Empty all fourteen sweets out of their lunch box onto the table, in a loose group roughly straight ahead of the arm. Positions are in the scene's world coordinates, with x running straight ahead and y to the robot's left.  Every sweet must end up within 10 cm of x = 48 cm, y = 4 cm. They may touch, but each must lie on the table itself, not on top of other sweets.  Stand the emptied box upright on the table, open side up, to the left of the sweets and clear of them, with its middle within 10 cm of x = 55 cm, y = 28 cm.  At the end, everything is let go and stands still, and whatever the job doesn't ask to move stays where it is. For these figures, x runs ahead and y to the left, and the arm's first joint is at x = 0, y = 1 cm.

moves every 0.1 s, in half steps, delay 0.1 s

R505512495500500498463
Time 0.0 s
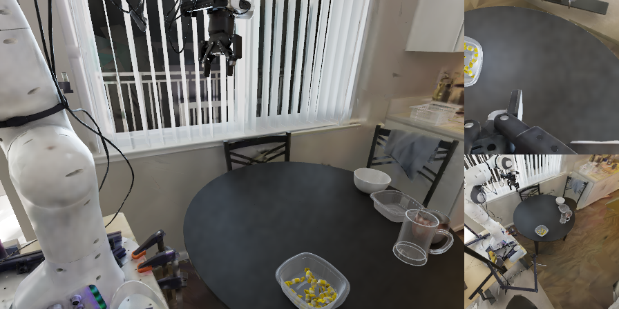C524 R489524435492597476426510566088e425464357

R511522492499500496463
R523552481497502493466
R537576470496502489476
R554612453495504483487
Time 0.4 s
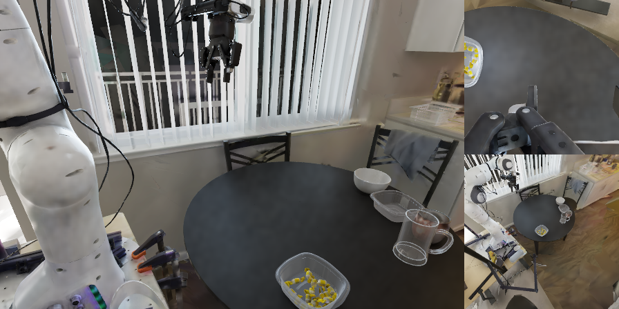C524 R490528435492597475426511566060e425464357

R566638439494506479500
R570656428492506477500
R570662421491506475500
R570664421491506473500
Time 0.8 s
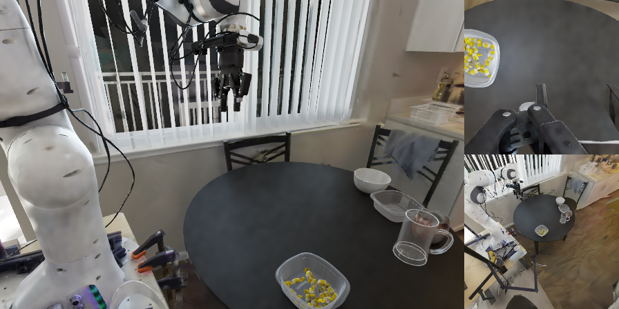C524 R500549428499596471428520567052e426464357

R571664423491506473500
R572664427491506475500
R572666429493506475500
R575666433493506475500
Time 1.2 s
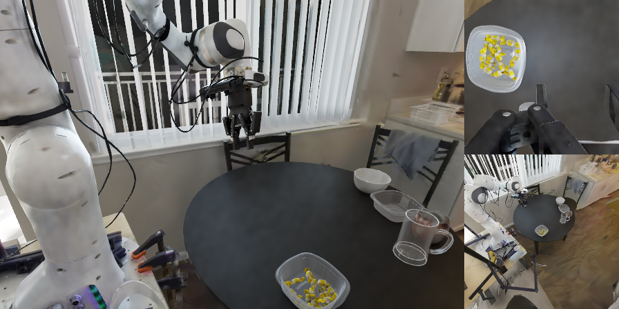C524 R510574417510594466434532568052e429465358

R577668434491506475500
R575668437492506477500
R578670438492504477500
R577668443494504479500
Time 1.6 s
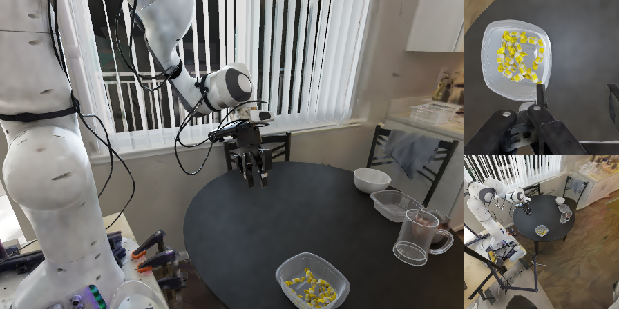C524 R521599406521590461440543567052e441468364

R577666444494506481500
R572654450495506483500
R573642455497506482500
R567616467497504484500
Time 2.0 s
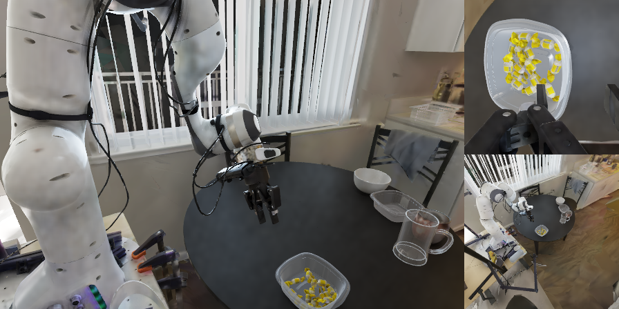C524 R530623396528585457446552567052e457476372

R559594477498502488500
R547564489498500490500
R540542496500500492500
R531522504501498494500
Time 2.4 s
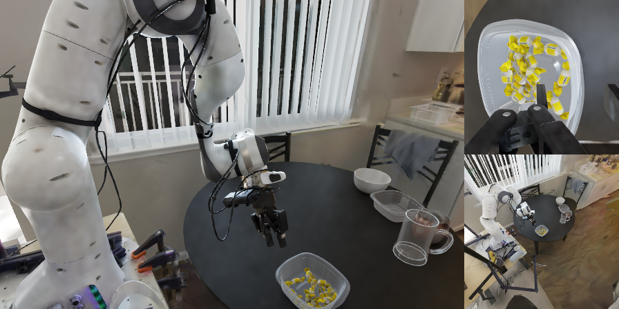C524 R535637390531583454450555566052e467484377

R524508508
R520502508
R516500507
R515500505
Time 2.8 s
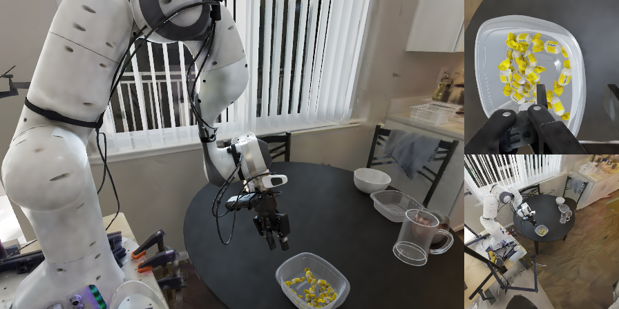C524 R537639390532583454450556566052e469486379

R515500505
R513500504
R509502502
R504502501
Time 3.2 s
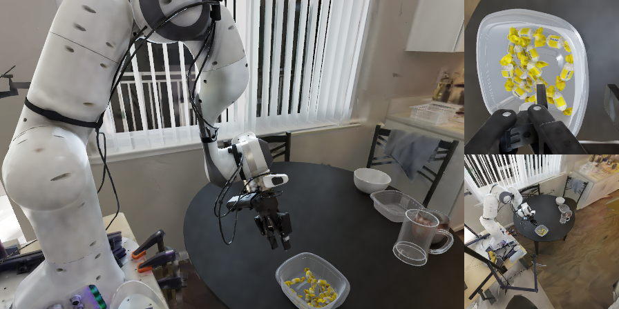C524 R538638391533583455450556566052e469486379

hold
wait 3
R504506501
R509514502
R520534506
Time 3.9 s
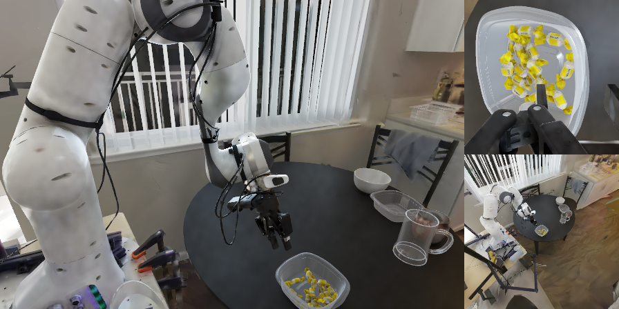C524 R539639391534583455450556566052e470487379

R528550509
R536566505
R539574501
R537574491
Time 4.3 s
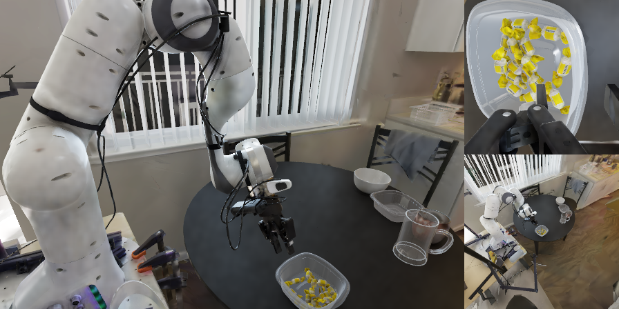C524 R542645392534583455450556566052e474492382

R533568483
R527556483
R524544485
R517530491
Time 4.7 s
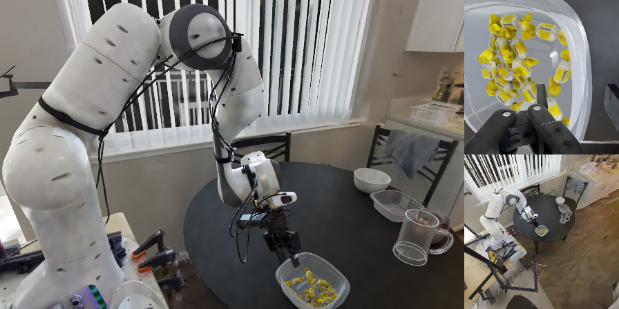C524 R546654389534582454450557566052e479499384

R511518496
R508510498
R506506499
R504504499502502500460
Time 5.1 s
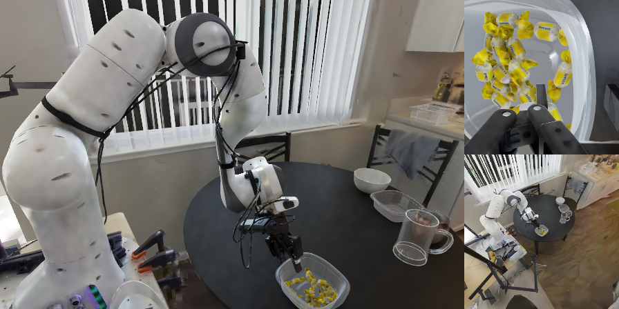C524 R548657388534582454450557565052e481502385

R502502498502502500460
R502502498502502502460
R502502498502500502462
R502502498502500502472
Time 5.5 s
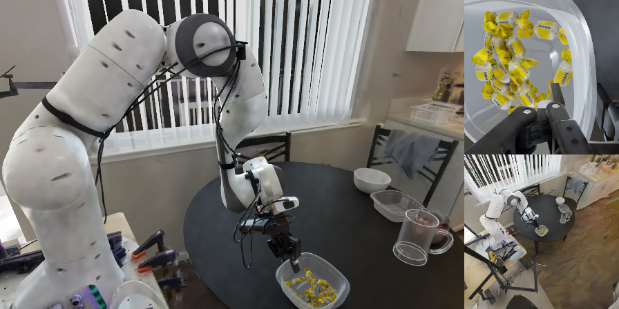C524 R548657388534582454451557566023e481502385

R500502498502500502482
R498502498500500502485
R498502500500500502485
R496502501500500502485
